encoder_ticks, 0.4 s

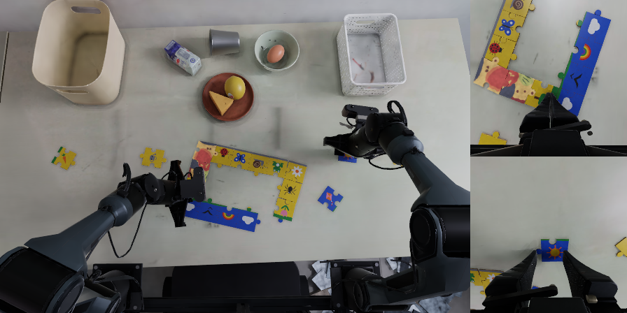R joints 0 113 -64 0 47 9, 340 -306 23, -1 -1 -100, -15 -99 1, 47. L joints -25 103 -38 -44 27 98, 228 119 15, 5 -35 -94, -100 -10 -1, 0. Camera 156 7 834, 21 -1 -98, -1 -100 0
2049,3331,1321,2045,2586,2151,47,1761,3216,1619,1551,2355,3159,0

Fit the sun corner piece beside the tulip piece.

2049,3311,1311,2050,2613,2147,40,1760,3224,1617,1569,2361,3147,0
